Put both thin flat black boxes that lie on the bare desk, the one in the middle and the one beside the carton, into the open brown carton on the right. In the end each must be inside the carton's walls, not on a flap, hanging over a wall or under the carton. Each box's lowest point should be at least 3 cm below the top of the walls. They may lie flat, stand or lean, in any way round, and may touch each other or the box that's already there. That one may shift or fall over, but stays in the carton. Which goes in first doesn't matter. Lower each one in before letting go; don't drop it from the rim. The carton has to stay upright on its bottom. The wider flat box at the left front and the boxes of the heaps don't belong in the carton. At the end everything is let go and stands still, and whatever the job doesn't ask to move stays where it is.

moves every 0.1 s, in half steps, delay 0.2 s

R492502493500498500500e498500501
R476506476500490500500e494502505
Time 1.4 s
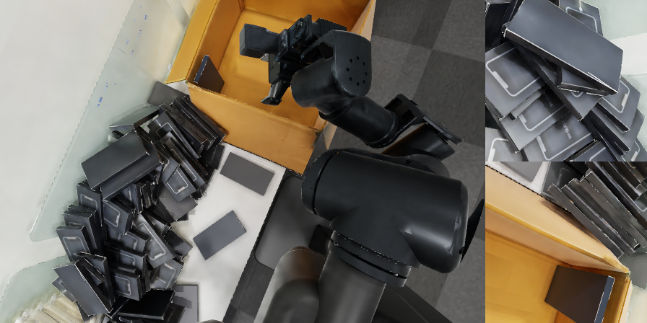C578 R484645318443582501501499600107e563631265 L388646155438559551564501577107e493636108

R452512452502480499500e490502510
R433516425502472499500e485504517
R425518402500466497500e482504519
R425520383500462497500e478504520
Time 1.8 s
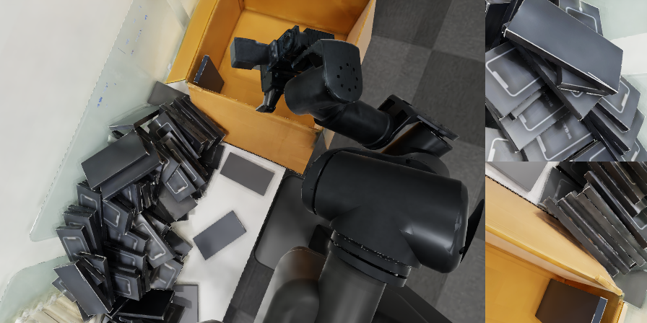C578 R478648311444583496492499600107e562631266 L388646155438559551564501577107e493636108

R431520371499458498500e479504519
R446518364499458498500e482502516
R461514367500462500500e485502517
R475512375498464501500e488500514
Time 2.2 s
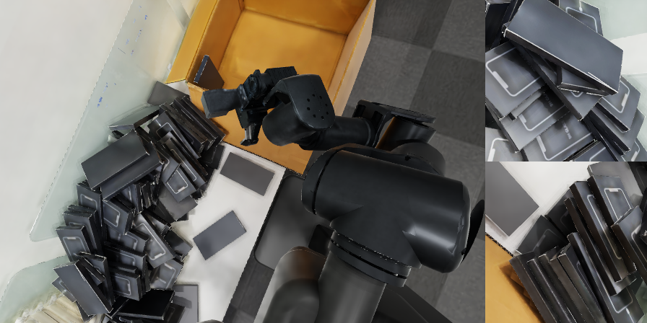C578 R464652288449584482466499594107e558632270 L388646155438559551564501577107e493636108

R487510393497468500500e490500513
R496506421499476498500e490500510
R500502452500486500500e495500507
R501500479e500500503
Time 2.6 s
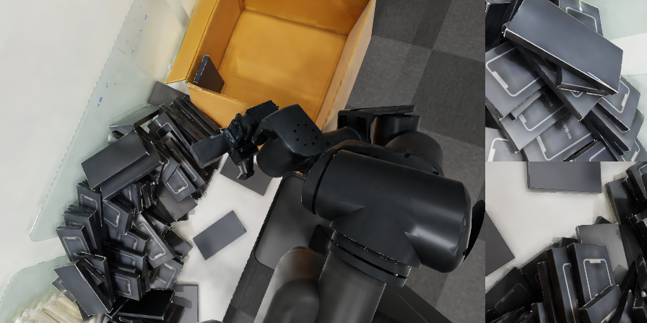C578 R460654265454584470446500584107e556632272 L388646155438559551564501577107e493636108

R501500494
hold
hold
hold
